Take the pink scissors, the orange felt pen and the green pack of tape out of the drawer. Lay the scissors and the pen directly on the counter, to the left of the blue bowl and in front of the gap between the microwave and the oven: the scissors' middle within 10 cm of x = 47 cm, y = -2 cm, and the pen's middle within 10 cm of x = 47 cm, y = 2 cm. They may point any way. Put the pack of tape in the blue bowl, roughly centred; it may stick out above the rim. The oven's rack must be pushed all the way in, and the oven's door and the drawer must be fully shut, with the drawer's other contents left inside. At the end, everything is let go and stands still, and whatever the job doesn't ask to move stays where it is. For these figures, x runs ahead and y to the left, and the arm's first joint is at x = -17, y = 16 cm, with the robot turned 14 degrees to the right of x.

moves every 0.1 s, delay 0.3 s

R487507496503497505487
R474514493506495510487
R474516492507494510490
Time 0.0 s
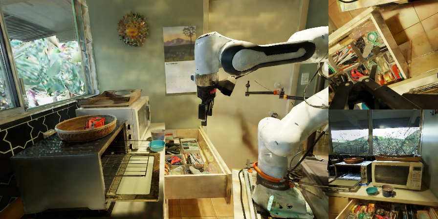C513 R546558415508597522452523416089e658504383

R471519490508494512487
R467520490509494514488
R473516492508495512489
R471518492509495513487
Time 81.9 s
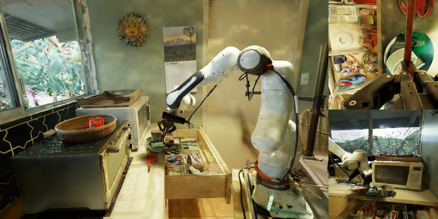C513 R494606492466594504406466500008e597493422

R485498468502502499493
R481498464503502499493
R485499470502502499493
R483501470502502499493
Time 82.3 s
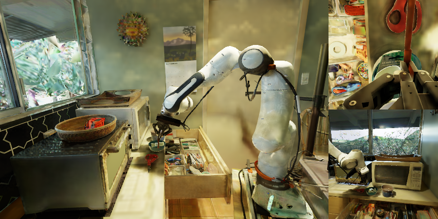C513 R487606483467594505406467500008e595493420

R481502470502502499493
R476504467502502499493
R479504473
R476510474
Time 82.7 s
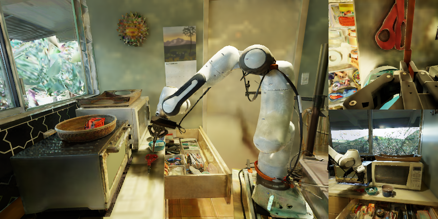C513 R481605473469595508405468500008e594493418

R474516476501502500493
R476518479
R476528482
R479533487
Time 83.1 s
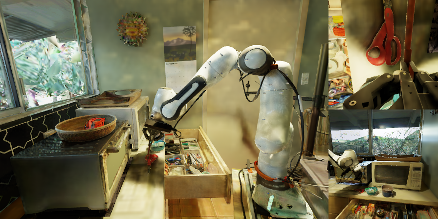C513 R475606465469595510405469500008e592494418

R483530493
R486529496
R488526499
R489522499
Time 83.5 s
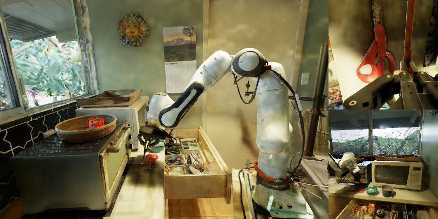C513 R468613459470595511405469500008e586497422

R491519499
R492516499
R495513499
R497511500
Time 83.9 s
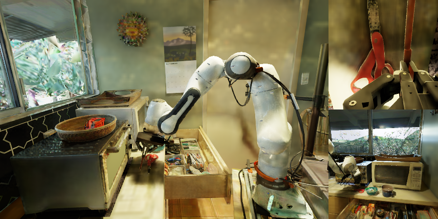C513 R465621458470595510405469501008e581500426

R498509500
R499509501
R499510501
R499509501
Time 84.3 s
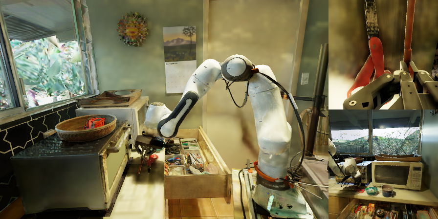C513 R464625457470595510405469501008e578502427

R499507500
R499504500
hold
hold
